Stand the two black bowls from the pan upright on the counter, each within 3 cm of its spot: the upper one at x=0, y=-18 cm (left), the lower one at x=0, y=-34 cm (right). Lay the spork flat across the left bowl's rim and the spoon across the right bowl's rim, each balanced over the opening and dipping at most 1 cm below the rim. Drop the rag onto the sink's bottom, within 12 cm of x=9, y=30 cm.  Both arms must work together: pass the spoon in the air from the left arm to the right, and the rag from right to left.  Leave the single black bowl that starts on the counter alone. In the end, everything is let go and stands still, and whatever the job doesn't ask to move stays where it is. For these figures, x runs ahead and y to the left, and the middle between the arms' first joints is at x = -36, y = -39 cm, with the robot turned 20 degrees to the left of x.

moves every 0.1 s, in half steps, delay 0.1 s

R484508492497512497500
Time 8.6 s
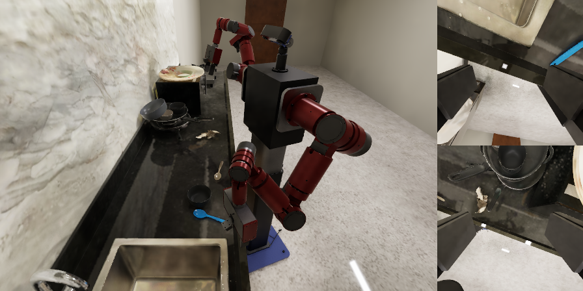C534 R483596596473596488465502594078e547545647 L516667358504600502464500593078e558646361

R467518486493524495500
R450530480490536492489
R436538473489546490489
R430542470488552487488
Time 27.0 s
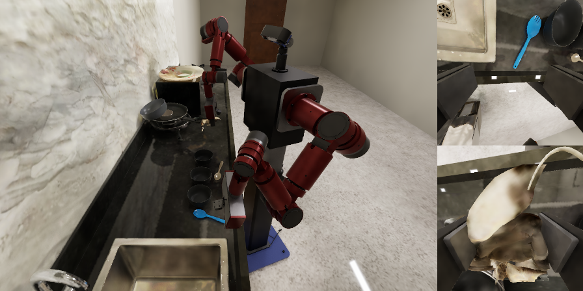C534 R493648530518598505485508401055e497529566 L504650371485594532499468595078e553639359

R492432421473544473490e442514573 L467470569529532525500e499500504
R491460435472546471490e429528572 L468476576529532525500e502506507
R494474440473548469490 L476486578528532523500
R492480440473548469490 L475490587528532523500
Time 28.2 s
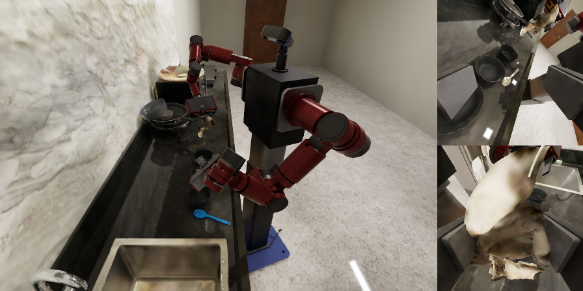C534 R485631486529551419405504468056e464559598 L486641425492542590579447531078e547644379

R491494437475546468490 L476490589528532523500
R493496438474546467490 L476490589530532523500
R494498440474544467490 L480488580527528520500
R498498442475540468490 L483488570522526516500
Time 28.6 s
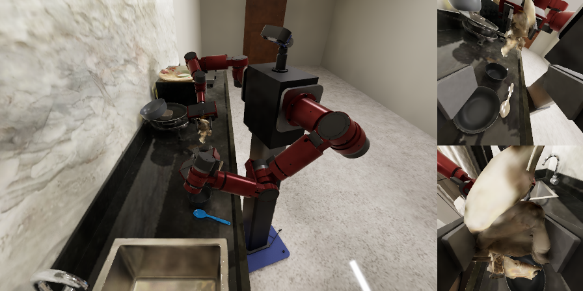C534 R481629472506529404403522501056e457582597 L481639443508522597591459502078e540637386

R501500456482530474490e492582452 L487490553516520514500
R505498468487520483490 L490492539511514510500
R504500482495510492490 L495496519505506504500
R506500494 L499496504
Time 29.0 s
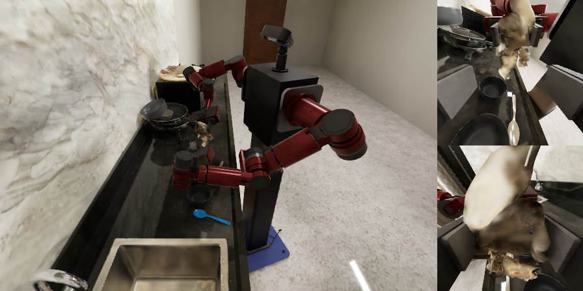C534 R480629465492520402408536514056e455597591 L479638452517515597593466488078e534629389

hold
hold
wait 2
L508504524
L516506550
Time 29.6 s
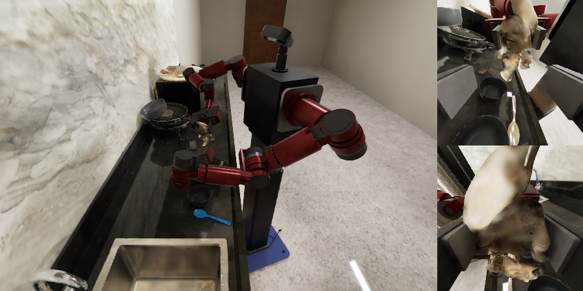C534 R481629465492520402408536515056e455598590 L480638453517515597594466489078e535630391

L521508565
L521510567
L515508559
L511506551
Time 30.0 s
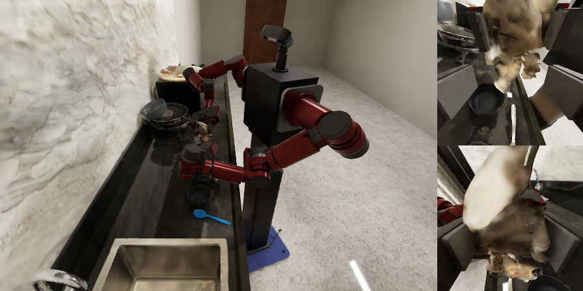C534 R481629465492520402408536515056e455598590 L483640466517515597594466489078e538636398

L507504528502502501460
L504500508502502501460
L500498500500500500460
L500500500500500500460
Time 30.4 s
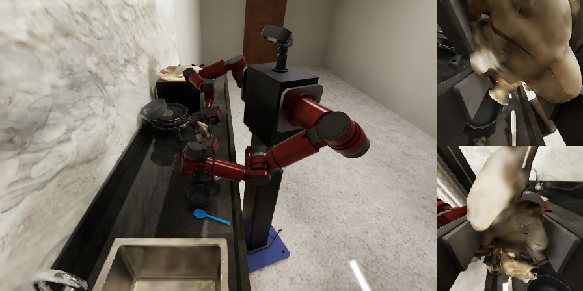C534 R481629465492520402408536515056e455598590 L484640470518514597593467488050e538637401

L500500500500500500460
L500500500500500500460
hold
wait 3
R500502500500500500515
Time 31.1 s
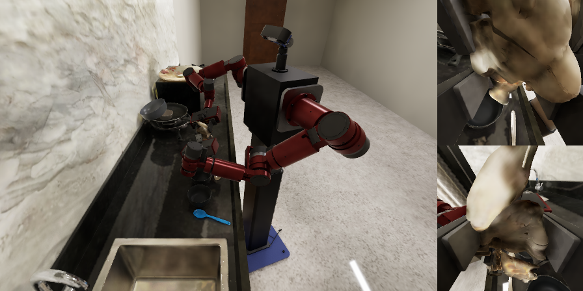C534 R481629465492520402408536515056e455598590 L484640470518514597593466488050e538637401

R500502500500500500515
R500500500500500500510
L500500500500500500460
L500500500500500500460
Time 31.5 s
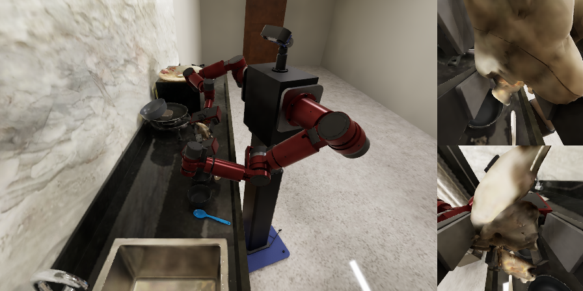C534 R481629465492520402408537514072e455598591 L484640470518514597593466488048e538637401

L500500500500500500460
R501496526499500502492
R503492552499500502492
R501498558513494505491 L494496475
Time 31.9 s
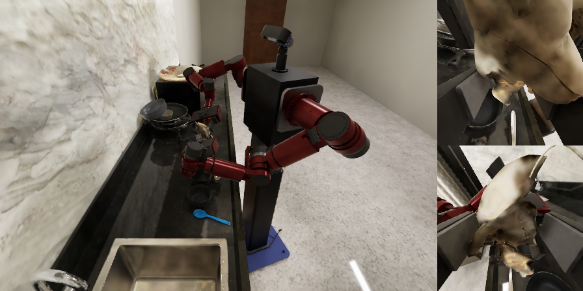C534 R481628470493519402408538514066e456590593 L484640470518514597593466488048e538637399

R500500553527486514493e526338511 L491492448
R496498541537478522493 L482494415494490500490
R495502532547474523495 L477498392485482499490
R492498529548474526494 L478506379477472500490
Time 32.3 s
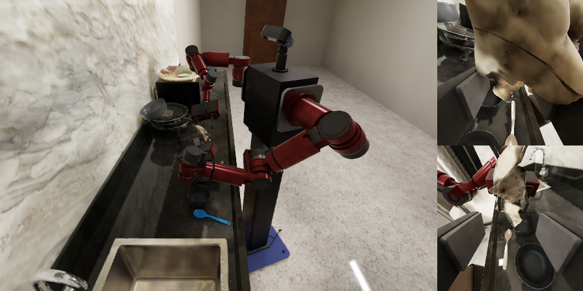C534 R483631480505546411403525507056e465559592 L481639453512519598594465495048e539637392

R492498527547472528495 L475510376472464501490
R492502527548472526494 L477514375470464500490
R494504528549472524495 L477514375470464500490
R496506528551472525494 L477512375470462502490
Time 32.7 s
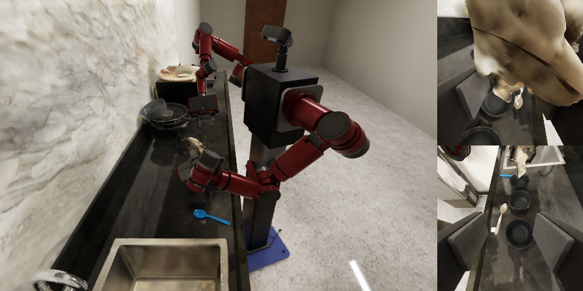C534 R482632487512576436401508492050e483535580 L476641427487539591591468527048e544641381

R496506528551470525495e553472441 L478512373470462502490
R495506526547472523495e532490448 L478512373470462500490
R498508525542474519500 L479510375470462500490
R500506517533480516500 L479512375470462500490
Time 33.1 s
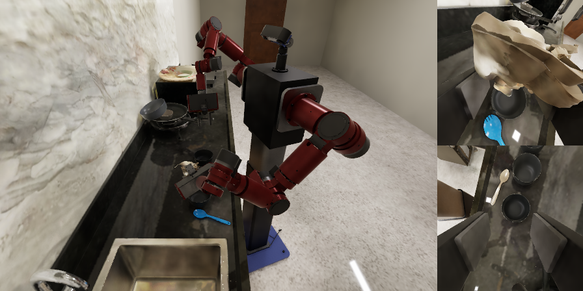C534 R482634493507595470404499473044e493529569 L471643400463558572578478558048e548641370

R500504511524486511500 L479518375468462499490
R501502504511494504500 L481524376468462499490
L485530378470462500490
L486540380475462493490
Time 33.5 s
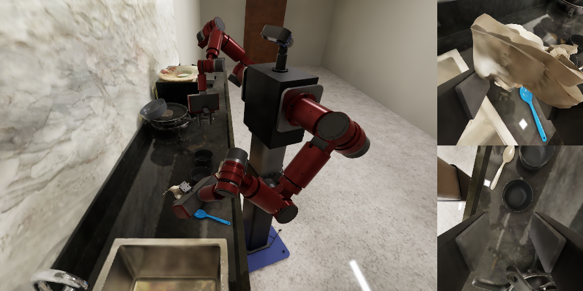C534 R482634494504598480406497467044e496529563 L467648373445571544558494581048e552641363

L487546383479464488490
L489552388485464482490
L491558390492464476490
L492564393494464476490
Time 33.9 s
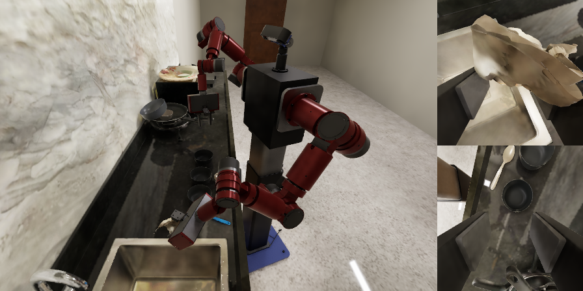C534 R482634494504598480406497467044e496529563 L464660349447583520533498594048e553638358

L493568395494464476490
L495570407495468477490
L495566413495470479490
L497550433495476485490
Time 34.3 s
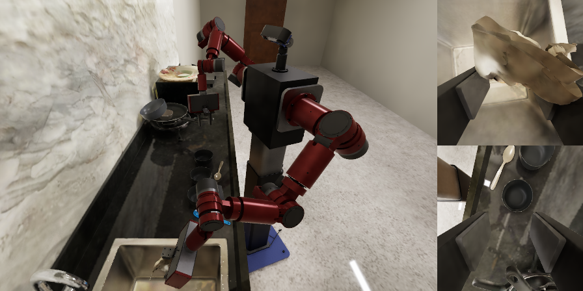C534 R482634494504598480406497467044e496529563 L463675328459591504508499600048e550631355

L498534453495482490490
L500516477498492493490
L500502494
L498498499500500500529
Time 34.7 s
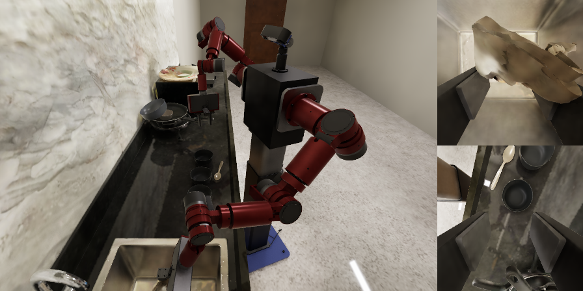C534 R482634494504598480406497467044e496529563 L463679322463593500501500600048e548626354

L500500500500500500529
L500500500500500500522
hold
hold
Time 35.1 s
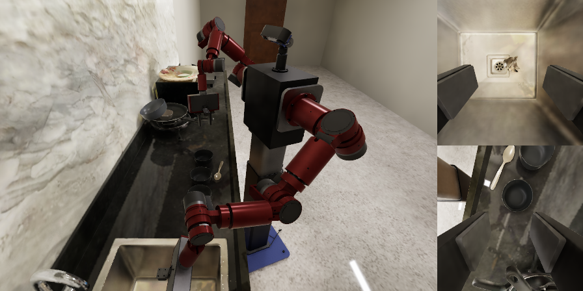C534 R482634494504598480406497467044e496529563 L462679322463593500501500600076e547626354

hold
hold
hold
hold
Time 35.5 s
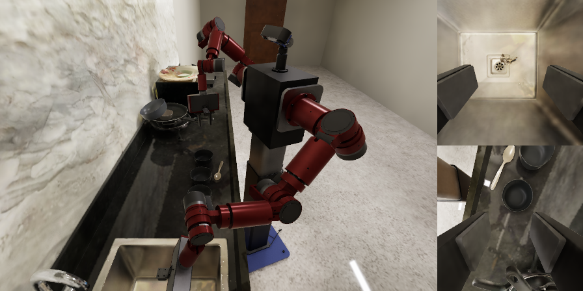C534 R482634494504598480406497467044e496529563 L462679322463593500501500600076e547626354

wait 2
L508482520499502497500
L514464537498506493500
L522448563498510489489
L528434580498514487489
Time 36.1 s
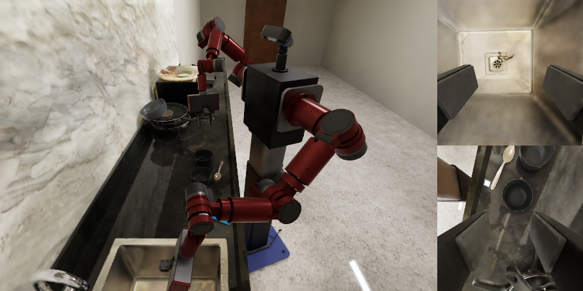C534 R482634494504598480406497467044e496529563 L466672330469595500505501600070e547627356

L533442597497516484487
L536450607497516484490
L538468614497516484488
L539482616497516484491
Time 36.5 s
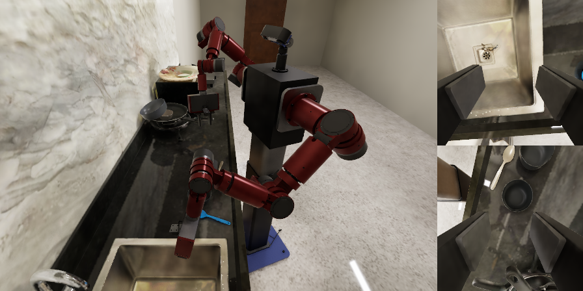C534 R482634494504598480406497467044e496529563 L475662352482598501516502599053e543629362

L540496619497516484489
L542502619497516484491
L540504614499514485489
L535504608498514487491
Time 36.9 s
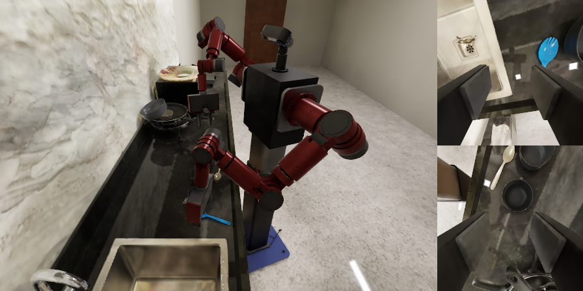C534 R482634494504598480406497467044e496529563 L484661376494600500527501596039e540633373

L528502582500512489493
L519502558501508492495
L509502529
L503500510
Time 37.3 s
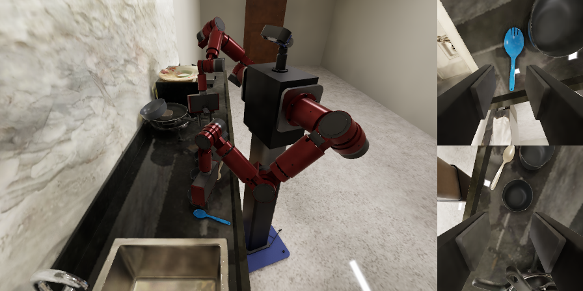C534 R482634494504598480406497467044e496529563 L488662388500600500532500595033e538635380

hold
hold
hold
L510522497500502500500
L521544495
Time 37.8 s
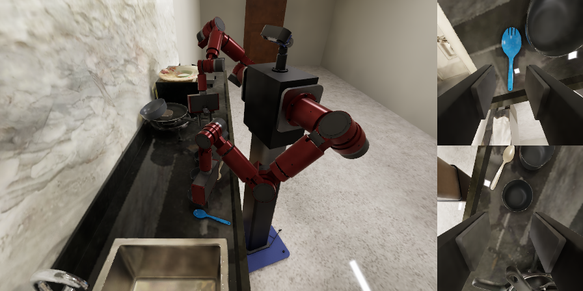C534 R482634494504598480406497467044e496529563 L489663389500600500533500594033e540637381

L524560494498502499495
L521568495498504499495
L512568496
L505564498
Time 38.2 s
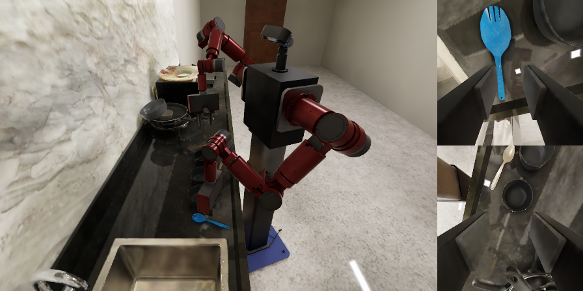C534 R482634494504598480406497467044e496529563 L492676388499600499535501594029e546644379

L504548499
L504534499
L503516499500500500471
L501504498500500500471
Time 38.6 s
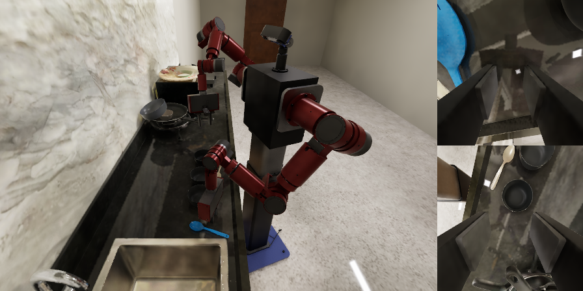C534 R482634494504598480406497467044e496529563 L493684388500600499535501594013e549648378

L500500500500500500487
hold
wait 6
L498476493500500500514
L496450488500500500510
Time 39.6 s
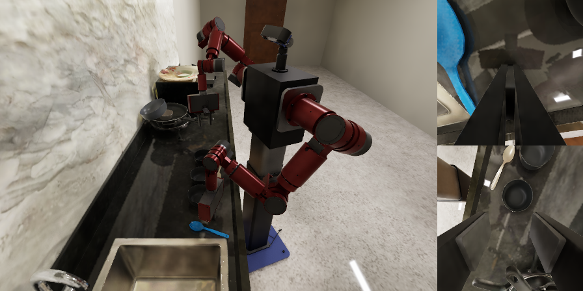C534 R482634494504598480406497467044e496529563 L493682387500600499535501594008e548646377

L479442463500498500517
L467444439502498501513
L470458440500498500511
L476474453500498500507
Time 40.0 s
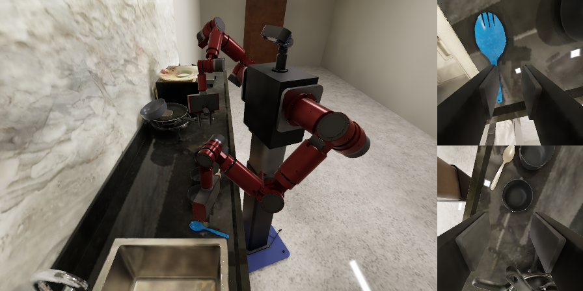C534 R482634494504598480406497467043e496529563 L488672378501600500534500594029e544639373

L487488476
L496496492
hold
hold
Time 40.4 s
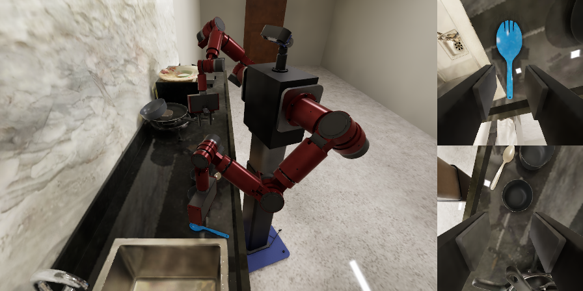C534 R482634494504598480406497467043e496529563 L486670375501600500534500594031e544637371

L513518492
L528536487497500501500
L523552489
L512560496
L507546498
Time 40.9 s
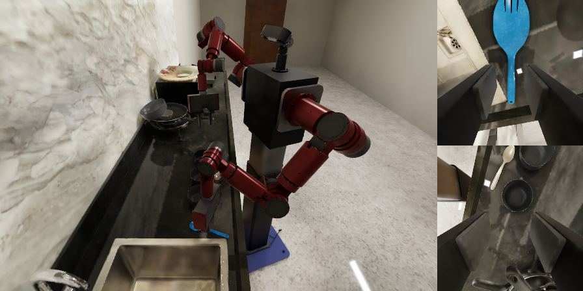C534 R482634494504598480406497467043e496529563 L490680373499600499534501594031e548642370

L504532499
L503516499500500500469
L503506499500500500469
L500502500500500500485
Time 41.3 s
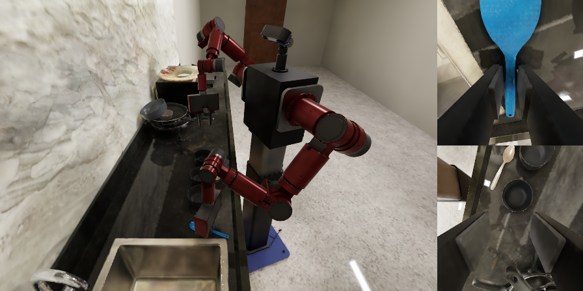C534 R482634494504598480406497467043e496529563 L491684373500600499534501594015e550644370

L500500500500500500486
L500500500500500500486
L500500500500500500486
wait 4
L500472500
L500444500
L493416519
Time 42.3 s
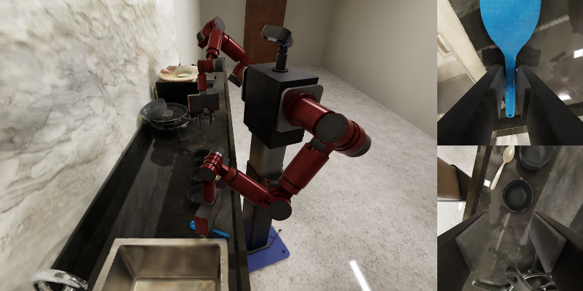C534 R482634494504598480406497467043e496529563 L491678373500600499534501594014e547642371

L491396537
L482420579
L476452613503500503490
L477478628
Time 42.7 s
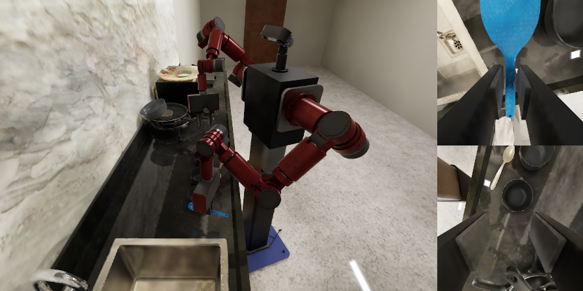C534 R482634494504598480406497467043e496529563 L488662387500600500533500595015e539635379

L477488628
L479492629
L480492631
L480492631501502503490
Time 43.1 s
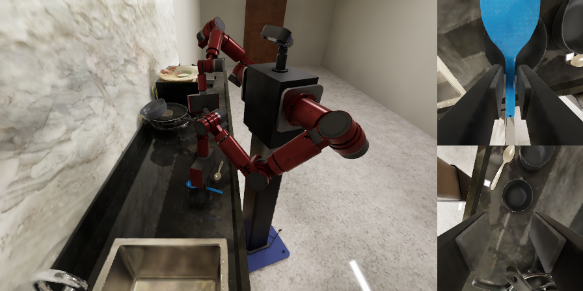C534 R482634494504598480406497467043e496529563 L484661414500600500533500595015e534631395

L481492629
L483496617
L485500605e486458546
L491520565e493480514
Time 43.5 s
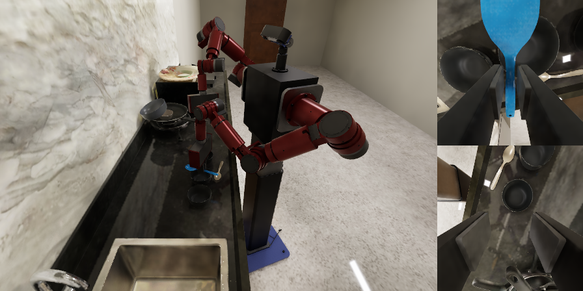C534 R482634494504598480406497467043e496529563 L480661440499600501533499594015e531626408

L496538522
L501528504
L502508501
hold
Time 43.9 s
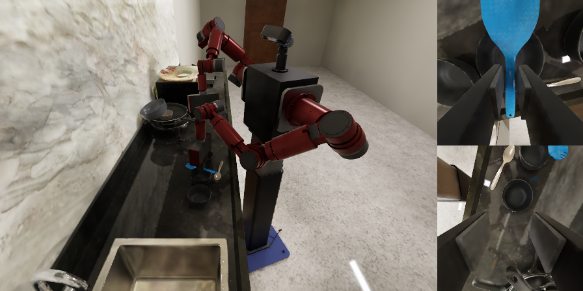C534 R482634494504598480406497467043e496529563 L480665443498600501533500594015e531625409

hold
L497514501
L494526500
L496526499499500502490
L498522499
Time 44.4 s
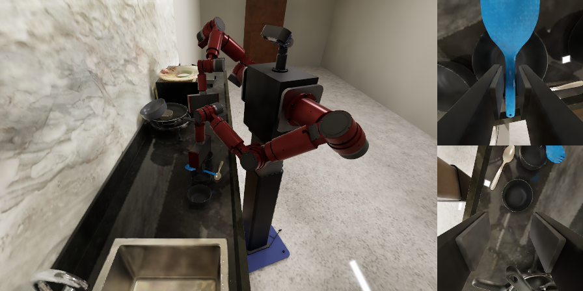C534 R482634494504598480406497467043e496529563 L479669443498600500533500594015e531626408

L500516500e498504487
L500512500e497500486
L499506497500500500514
L501500498500500500514
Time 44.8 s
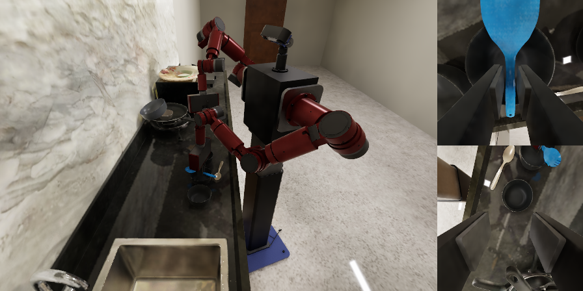C534 R482634494504598480406497467043e496529563 L479672443497600501533500594020e532627407

L500500500500500500508
hold
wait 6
L500470500
L502442501
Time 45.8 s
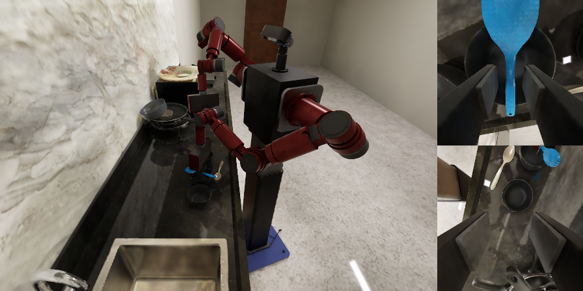C534 R482634494504598480406497467043e496529563 L479670443498600500533500594028e531626407

L511444510507520505500
L522458516511538506500
L525480513514550509500
L524492515517558511500
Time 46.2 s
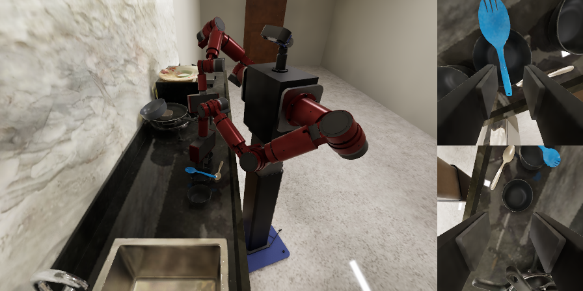C534 R482634494504598480406497467043e496529563 L482660446494599509556496582028e531626404

L527502514516558508500
L531504515516560510500
L533506516516560510500
L533508516516558508500
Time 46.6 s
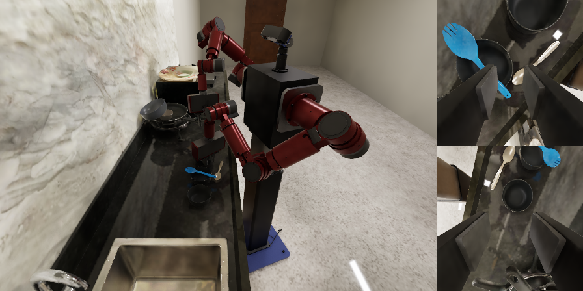C534 R482634494504598480406497467043e496529563 L489661450495597524588493547028e533632398

L533506516516560508500
L533506516516560510500
L531506515516556510500
L531506513514554507500e513518498
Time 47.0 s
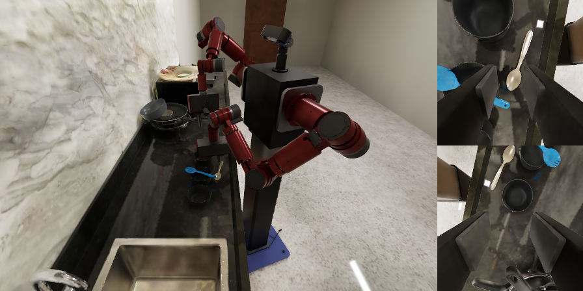C534 R482634494504598480406497467043e496529563 L496662454502593537600497502028e536635394

L524504511511540506500e511516506
L517502512509528503500
L507502505504514501500
hold
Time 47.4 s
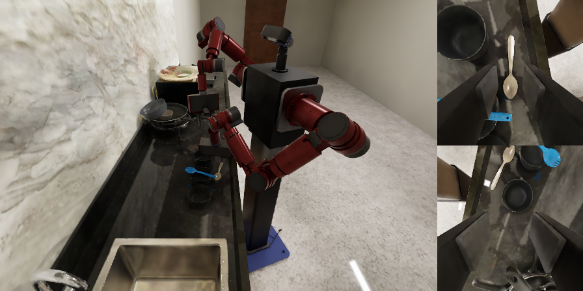C534 R482634494504598480406497467043e496529563 L500662456508591541598500480028e537637393

hold
hold
L504518508
L505538517
L507558522
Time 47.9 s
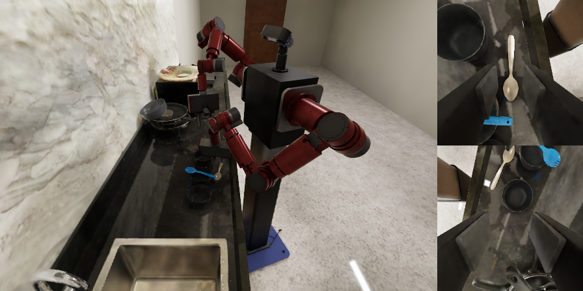C534 R482634494504598480406497467043e496529563 L500666458508591541598501480028e538639394

L508568526
L507562515e530538522
L505554504e529536521
L504540506
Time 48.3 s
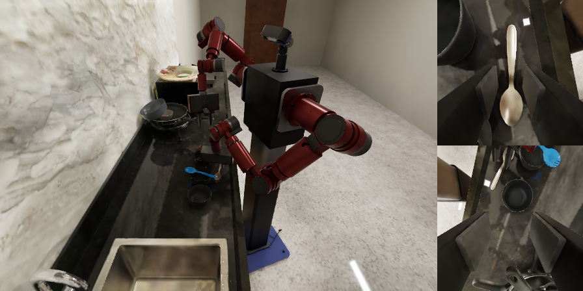C534 R482634494504598480406497467043e496529563 L500679461508591541598501480028e543645396

L504528501
L503514499502502501472
L501504498502502501472e506506506
L501502498500500500488e503504510
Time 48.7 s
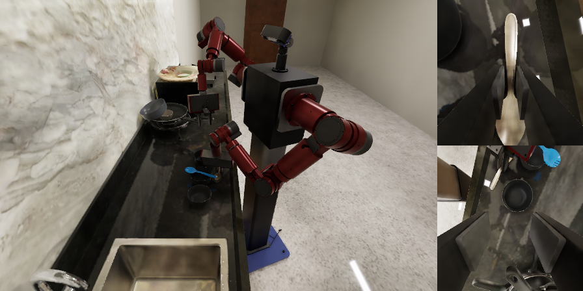C534 R482634494504598480406497467043e496529563 L501682461508591541598501479011e545648397

L501500503500500500490
L500500500500500500490
L500500500500500500490
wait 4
R506510489496506499500 L500474500
R512518479490512498500 L500446500
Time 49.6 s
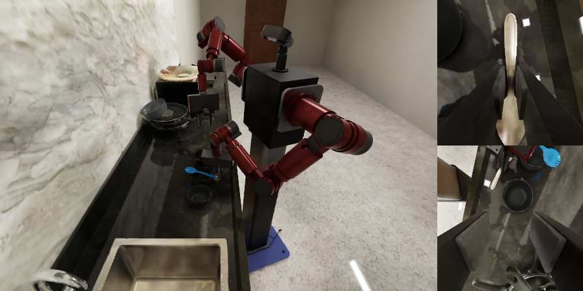C534 R482635493504597478405497469043e497530562 L501680461508591541598500479011e544646399

R520530467487520495494 L493418502
R525536460485526495494 L487404502
R527538461485526495495 L468410501508482501490
R524536462485524495500 L451422499515466499490
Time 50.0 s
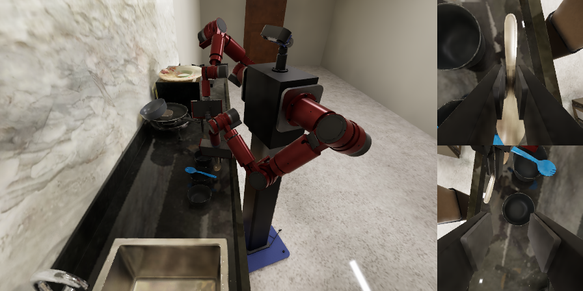C534 R487642485503594466401498487037e499530557 L498663461506590544599501485011e539640401

R518528473489518496500 L456446497513468498490
R515522482492512497500 L463464497511476498490
R507512492496506499500 L479482499507488498490
R503504499 L494494500
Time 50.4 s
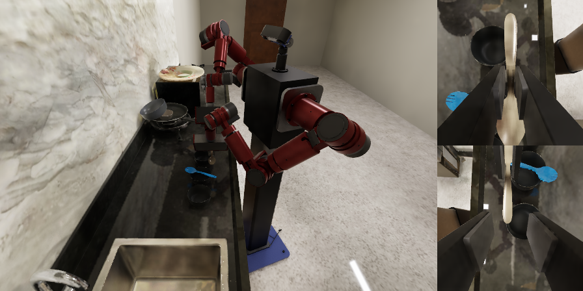C534 R489646480501591459400500497037e502532552 L490654460499586551600499503011e537637401

hold
hold
R501522492
R502544482501500496500
R504546482
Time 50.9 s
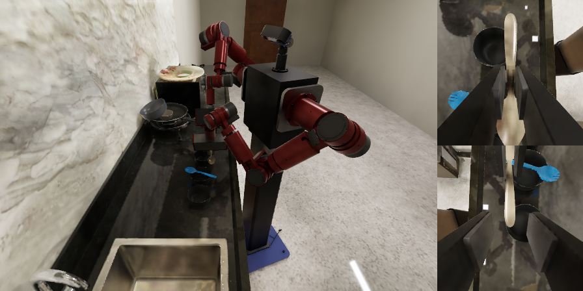C534 R489650478502591459400501497037e501534549 L490654460499586551600499503011e537637401

R504540484
R501522492500500500464
R501506498500500500464
R500500500500500500481
